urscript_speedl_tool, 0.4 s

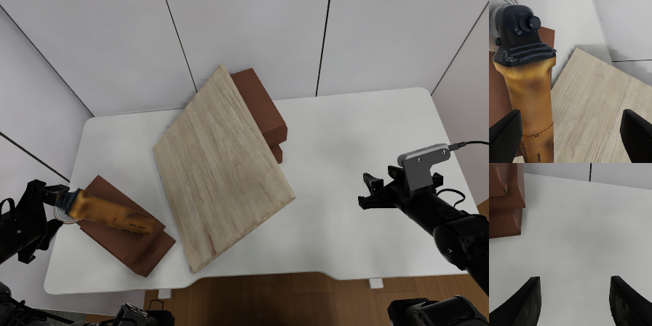R 227 620 289, -23 60 76, 96 2 28, 50. L -434 554 218, 3 72 69, 39 -65 65, 74. Camera 859, -9 88 47, 99 10 0

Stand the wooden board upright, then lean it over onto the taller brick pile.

speedl(in_tool([0.000, 0.000, 0.000, 0.00, 0.00, 0.00]), a=5) # right
rq_move(127) # right
speedl(in_tool([0.001, 0.000, 0.000, -0.01, -0.01, 0.01]), a=5) # left
rq_move(63) # left
